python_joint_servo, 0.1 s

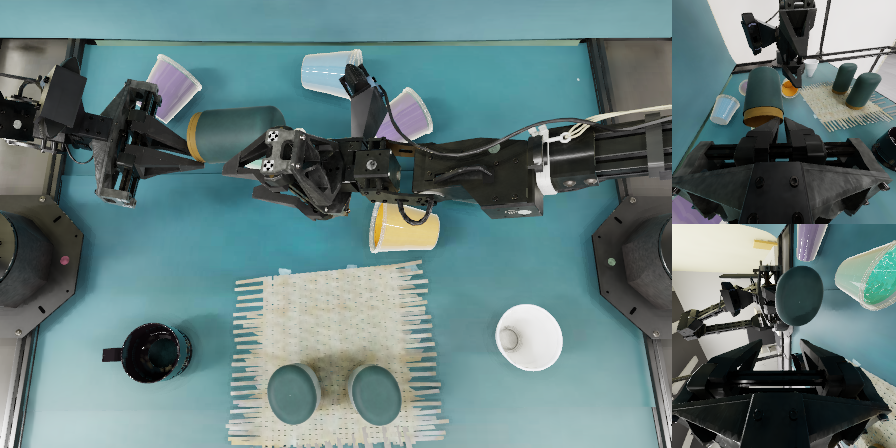R joints -7 14 20 -1 -14 90, 66 102 175, 11 93 -35, -1 -35 -94, 64. L joints 59 -2 69 74 -70 -20, 116 181 127, -13 -97 -21, -99 15 -5, 6. Camera -129 4 677, 28 0 -96, 0 -100 0
right.servo_j([-0.116, 0.248, 0.353, -0.019, -0.237, 1.562])
right.gripper.move(0.064)
left.servo_j([1.036, -0.043, 1.200, 1.288, -1.226, -0.356])
left.gripper.move(0.006)

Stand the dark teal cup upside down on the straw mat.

right.servo_j([-0.123, 0.267, 0.363, -0.015, -0.251, 1.550])
left.servo_j([1.051, -0.027, 1.183, 1.308, -1.236, -0.378])
left.gripper.move(0.003)
